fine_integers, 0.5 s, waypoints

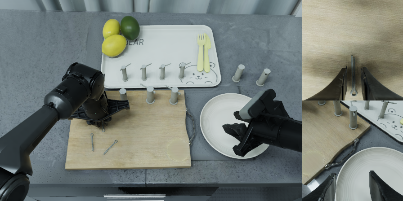R 289 -167 135, 49 55 -68, 75 -66 0, 37. L 337 159 29, 6 0 -100, 22 -98 2, 13. Camera 5 11 705, 51 2 -86, 3 -100 -1
28881,-16708,13516,-23800,-10694,-10494,3678,33677,15870,2931,31113,3463,866,1335

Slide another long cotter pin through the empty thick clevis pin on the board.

28954,-16534,13695,-23773,-10538,-10489,3575,33723,15763,3209,31054,3463,903,0
